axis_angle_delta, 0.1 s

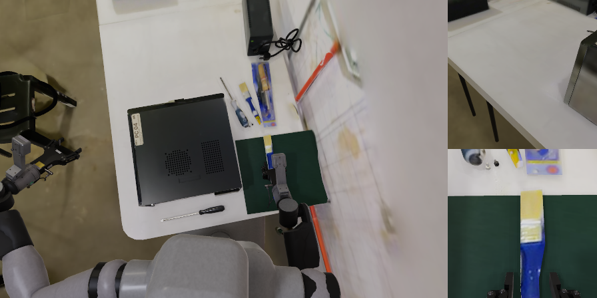R 347 -192 17, 69 11 -72, 16 -99 0, 38. L 360 531 148, 70 -40 -59, -48 -88 2, 70. Camera 167 -18 1154, 20 1 -98, 5 -100 0

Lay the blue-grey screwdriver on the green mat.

right position: -0.2 0.1 -0.1; rotation: -0.01 0.98 -0.18 0.2
